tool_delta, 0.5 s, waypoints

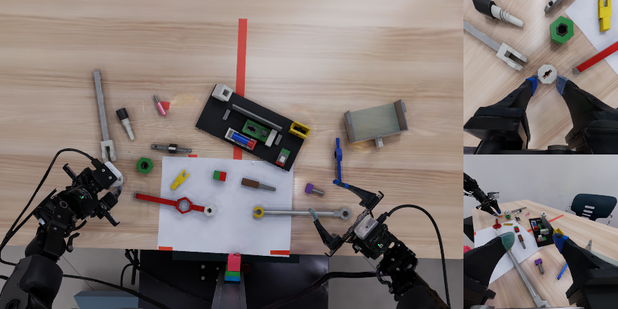R 188 1079 -10, -74 3 67, 67 1 74, 69. L -264 1189 20, 36 87 34, 67 1 -74, 31. Camera 1209, 0 100 7, 100 0 0

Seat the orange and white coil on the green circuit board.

R500500499500500500501 L501500500499500500469
